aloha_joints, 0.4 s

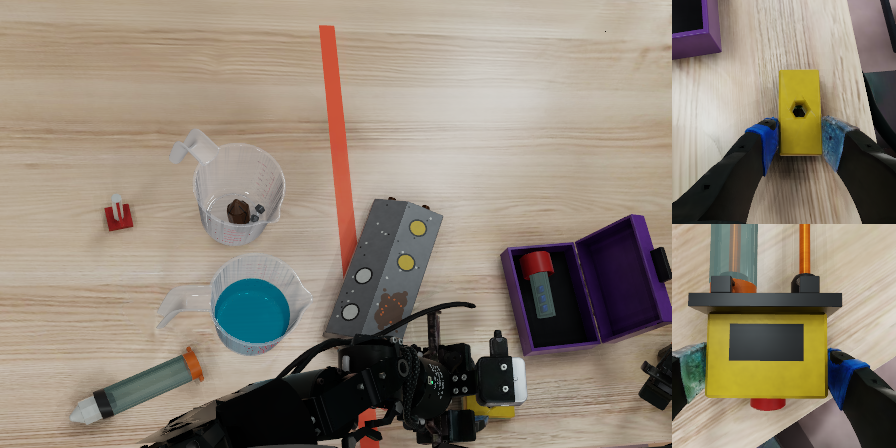R joints -33 24 15 83 43 -13 -23, 150 -369 26, 46 -32 -83, -57 -82 0, 66. L joints -18 -9 72 59 0 -29 4, 144 -123 12, -5 -75 -66, -100 8 -2, 26. Camera 1 202 865, 37 -20 -91, -8 -98 18
[-0.315, -0.153, 1.261, 1.031, 0.000, -0.499, 0.069, 0.28, -0.573, 0.423, 0.269, 1.456, 0.750, -0.226, -0.398, 0.72]

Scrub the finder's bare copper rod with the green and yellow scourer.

[-0.318, -0.146, 1.263, 1.023, -0.006, -0.513, 0.068, 0.00, -0.570, 0.424, 0.269, 1.456, 0.750, -0.222, -0.402, 0.28]
